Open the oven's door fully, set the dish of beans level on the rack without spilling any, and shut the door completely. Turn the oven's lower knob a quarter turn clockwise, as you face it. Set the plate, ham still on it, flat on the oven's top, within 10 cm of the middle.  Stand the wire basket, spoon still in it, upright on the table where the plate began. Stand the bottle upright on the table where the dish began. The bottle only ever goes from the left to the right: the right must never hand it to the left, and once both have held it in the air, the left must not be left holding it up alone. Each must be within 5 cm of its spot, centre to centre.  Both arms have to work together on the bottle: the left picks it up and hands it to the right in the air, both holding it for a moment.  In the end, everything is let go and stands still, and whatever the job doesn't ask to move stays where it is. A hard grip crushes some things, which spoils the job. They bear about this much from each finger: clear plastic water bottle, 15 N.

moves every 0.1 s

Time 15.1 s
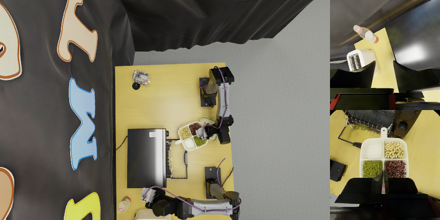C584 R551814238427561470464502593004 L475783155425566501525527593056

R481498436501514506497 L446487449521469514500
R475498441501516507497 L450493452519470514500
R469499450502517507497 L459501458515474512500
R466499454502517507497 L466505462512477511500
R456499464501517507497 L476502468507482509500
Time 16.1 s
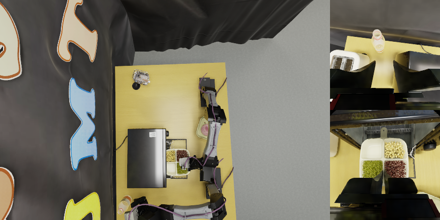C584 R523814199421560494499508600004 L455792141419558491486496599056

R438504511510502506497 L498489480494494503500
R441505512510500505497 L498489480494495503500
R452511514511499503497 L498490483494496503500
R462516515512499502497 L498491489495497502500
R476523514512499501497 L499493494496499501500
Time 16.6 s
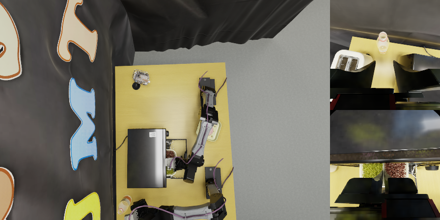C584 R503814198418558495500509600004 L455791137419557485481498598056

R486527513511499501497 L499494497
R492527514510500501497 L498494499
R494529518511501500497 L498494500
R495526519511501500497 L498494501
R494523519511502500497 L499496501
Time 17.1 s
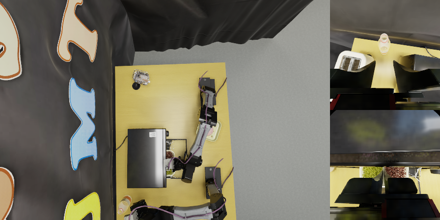C584 R502818197419558493498509600004 L454790136418556484481501598056

R494519519510502501497
R494517519510502501497
R494516519510502501497
R494516519510502501497
R494513516509502501497
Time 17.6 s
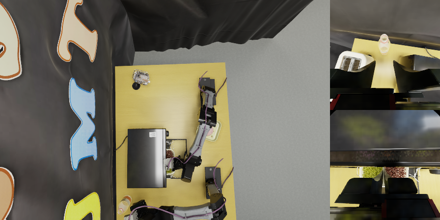C584 R502821199419558496498504600004 L454789136418555484481501598056

R494508513506502502497
R496503507504501502497
R499501503
hold
hold
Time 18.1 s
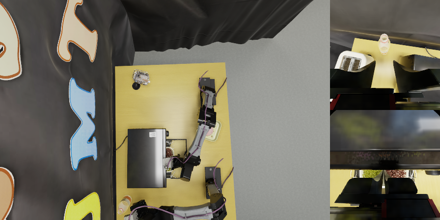C584 R501822201418557500499500600004 L454790136418556484481501598056

hold
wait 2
R500500500500500500521
R500500500500500500521
R501501500499500499515
R502502498
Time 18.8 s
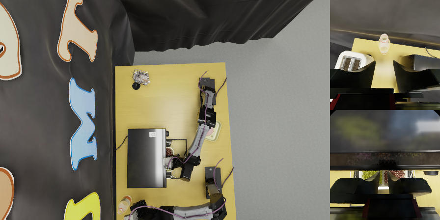C584 R500821202417556501500499600024 L454790136418556484481501598056

R502503498
R503503498
R503495498
R503488498
R505479498
R508470495497500500500
R522472492495500501500
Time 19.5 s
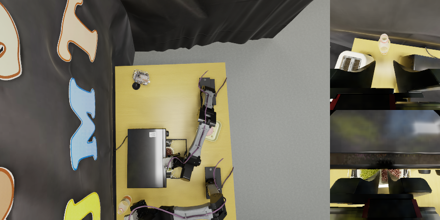C584 R501819204419558504500494600024 L454790136418556484481501598056

R535476491494500501500
R553481492493499502500
R563480492491498504500
R560484502490496506494
R552489511491494507494
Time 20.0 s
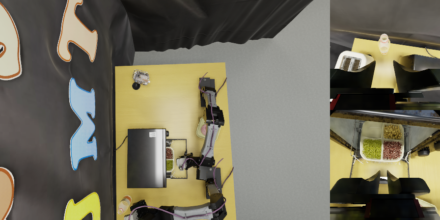C584 R523820204418558498494494600020 L454790136418556484481501598056

R542495519492491509490
R537499523493488510493
R538503528496485511492
R540505532500483512495
R533510531501485512491
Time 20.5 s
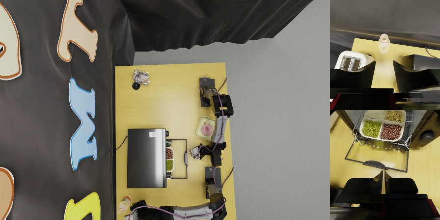C584 R540827213415548478475502597002 L454790136418556484481501598056

R526513529501487512495
R511520528501491512500
R502525527501494511500
R493522524502497510500
R490518520502498509500
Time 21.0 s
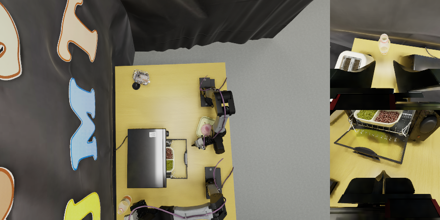C584 R543837222413536466465504594000 L454790136418556484481501598056

R483511513503499508500
R476509511506500506500
R474505509507501505500
R477504506507501504500
R488505504507499502500
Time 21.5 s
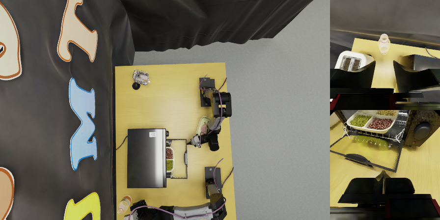C584 R534838225410530468467502594000 L454790136418556484481501598056

R496506503506498501500
R501505501504497500500
R501504500
R501504500
R501504500
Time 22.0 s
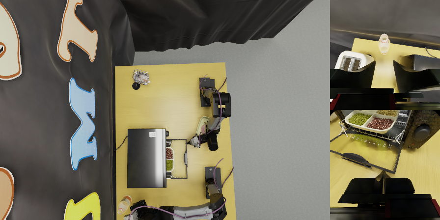C584 R534839225410531468466498594000 L454790136418556484481501598056

R501504500
R500503500
hold
hold
hold
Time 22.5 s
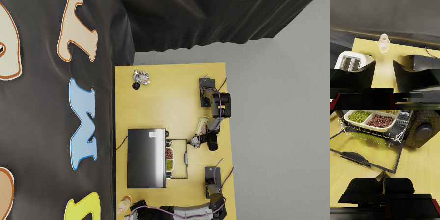C584 R534840225411532468465497594000 L454789136418555484481501598056

hold
R497494501500501500506 L495503499
R493488502 L489505497
R489472501499502501500 L476510494
R487455499497503502500 L467516491
R479439497494505503500 L465517491
R469428494492509506500 L468514491
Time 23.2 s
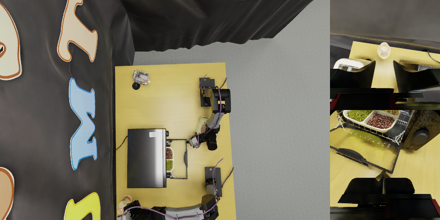C584 R533836227413538467461492592000 L444794134419556484481501598056

R459423493490511508500 L469508492
R450422495490513509500 L470505492
R445429501492513509500 L475507493
R445437502494512508500 L481510494
R449448502496509507500 L489510495
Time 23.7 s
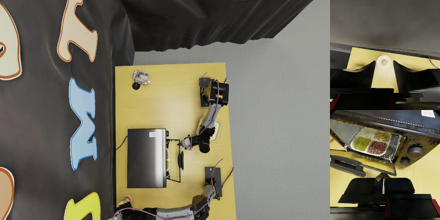C584 R516817225408531475472496596000 L433794132418555484481501598056

R453454500496507506500 L495507497
R461462499496505505500 L498506498501499499495
R467467497496504505500 L499505498500499499495
R473472497496504504500 L499506497500499499493
R476476496497503504500 L499507498501499499493
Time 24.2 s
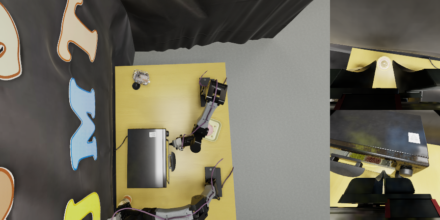C584 R503810226406528480478496597000 L432795132418555484481501598049

R484480495497502503500 L499506498501500499493
R490483495497502503500 L500505498501500499493
R494484495497501502500 L500502498500500500493
R495485495497501502500 L500499498500499501493
R495485495496501502500 L501499498500499500493
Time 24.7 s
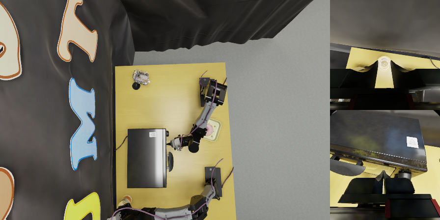C584 R501809226406527480478495597000 L432796132418556484481500598038

R495485495496501502500 L501499498500499500493
R495487496497501502500 L500499499500500500493
R495488497497501501500 L500500500500500500493
R502492500497502501500 L501501500500500500493
R509494503497502501500 L501502500500500500493
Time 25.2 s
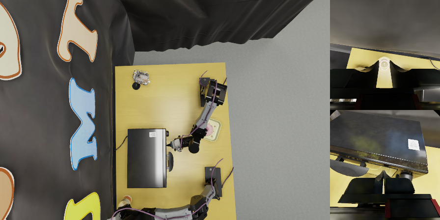C584 R501808225406527479477496597000 L432795132418555484481500598032

R521499507499503502500 L501497500500500499494
R534503511500503502500 L502492500500500499495
R535509516505503502514 L502479500
R530514520510503502509 L500467500
R517520526518506503518 L496464499
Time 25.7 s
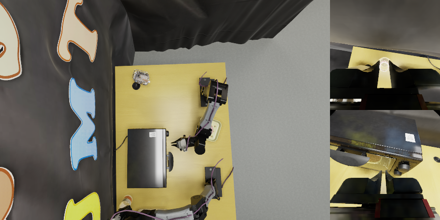C584 R509809228404525485481489598012 L433789132420557484481500598028

R510526529525508504512 L495468499499500503500
R505534532533509506527 L496484499
R504538531539509507519 L497495499
R504531528537508507523 L498501500
R504523524532507507513
